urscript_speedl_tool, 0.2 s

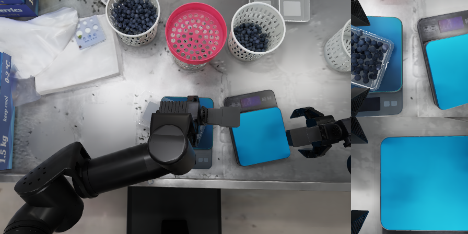R 415 814 36, -5 100 -1, -18 0 98, 103. L 76 771 67, 22 98 0, -4 1 -100, 98. Camera 878, 2 99 11, 100 -2 0

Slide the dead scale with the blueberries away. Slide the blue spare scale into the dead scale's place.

speedl(in_tool([0.000, 0.000, 0.000, 0.00, 0.00, 0.00]), a=5) # right
rq_move(0) # right
speedl(in_tool([0.129, -0.018, 0.067, 0.00, 0.16, -0.02]), a=5) # left
rq_move(13) # left
